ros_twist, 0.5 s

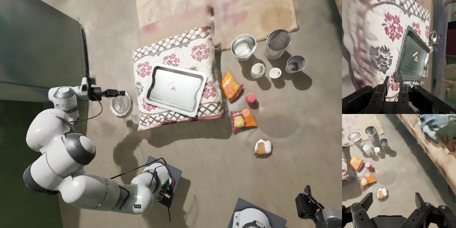R 349 -333 334, 46 -1 -89, 2 -100 2, 88. L 407 581 98, 31 -69 -65, 26 -60 76, 23. Camera 491 -58 961, -11 35 -93, 29 -88 -36

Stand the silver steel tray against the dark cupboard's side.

right_twist: {linear: {x: 0.000, y: 0.000, z: 0.000}, angular: {x: 0.00, y: 0.00, z: 0.00}}
right_gripper: {position: 0.088}
left_twist: {linear: {x: 0.082, y: -0.089, z: 0.023}, angular: {x: 0.04, y: 0.00, z: -0.37}}
left_gripper: {position: 0.024}
